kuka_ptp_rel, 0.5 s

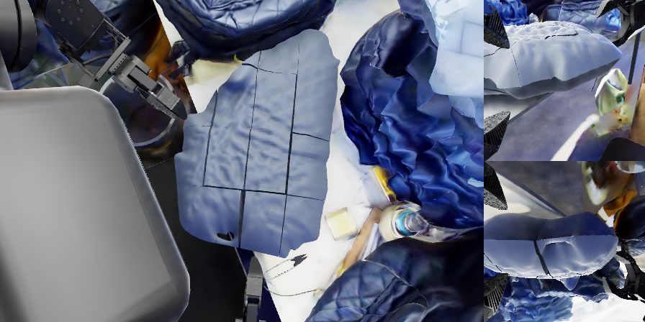R joints -9 -58 85 -94 65 8 -39, 192 -89 92, 45 85 -26, 12 23 96, 80. L joints 42 61 -17 -96 -79 -18 34, 167 228 85, 46 -76 -45, -23 39 -89, 80. Camera 179 -51 1001, 7 16 -98, 92 -38 0

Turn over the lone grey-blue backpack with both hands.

R: PTP_REL {A1 -0.20, A2 0.80, A3 -0.04, A4 0.46, A5 0.01, A6 -0.04, A7 0.42}
R: GRIP(80.5)
L: PTP_REL {A1 -5.03, A2 -3.78, A3 -2.96, A4 5.81, A5 -3.29, A6 -1.61, A7 5.90}
L: GRIP(80.0)
